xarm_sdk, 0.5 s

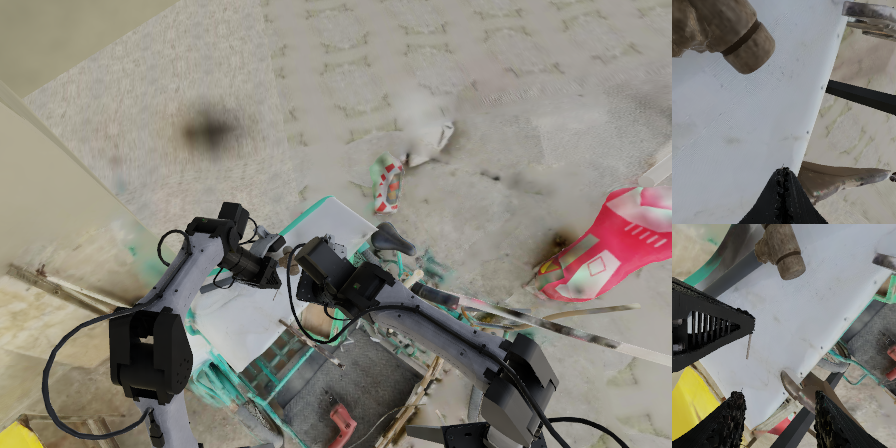R 327 51 145, 31 42 -85, -17 -85 -49, 37. L 370 131 69, -18 -51 -84, -40 -74 54, 3. Camera 70 2 916, 47 -3 -88, -9 -100 -2
right.set_servo_cartesian([327.2, 51.4, 144.6, -150.0, -11.2, -17.9])
right.set_gripper_position(339)
left.set_servo_cartesian([370.1, 131.1, 68.9, 147.4, -4.0, -25.6])
left.set_gripper_position(23)

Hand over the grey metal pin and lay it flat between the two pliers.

right.set_servo_cartesian([337.3, 90.8, 131.3, -150.0, -12.3, -19.0])
right.set_gripper_position(335)
left.set_servo_cartesian([380.7, 112.8, 100.4, 130.1, 0.7, -11.4])
left.set_gripper_position(0)
